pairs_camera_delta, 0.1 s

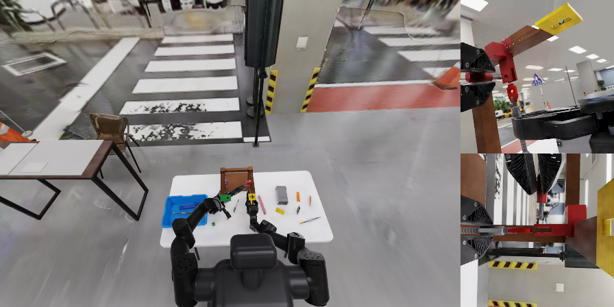R 148 285 1376, -3 -77 64, 100 -6 -2, 13. L 84 241 1316, 85 -48 20, 2 42 91, 12. Camera 1376, -3 -65 -76

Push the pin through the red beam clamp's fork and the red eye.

R: position x=+1 y=-3 z=-3 rotation rx=+0.0 ry=+0.0 rz=+0.0 grip=-13 | L: position x=+0 y=+0 z=+0 grip=-12
